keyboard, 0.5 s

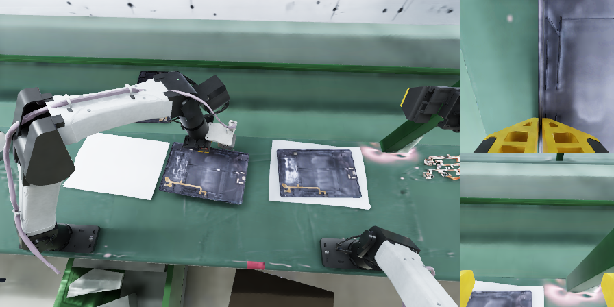R 389 335 269, 6 53 85, 100 -2 -6, 94. L -78 598 298, 14 99 -3, -17 -1 -99, 1. Camera 653, -1 91 41, 100 1 0

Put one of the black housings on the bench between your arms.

L> f29 s2 x1
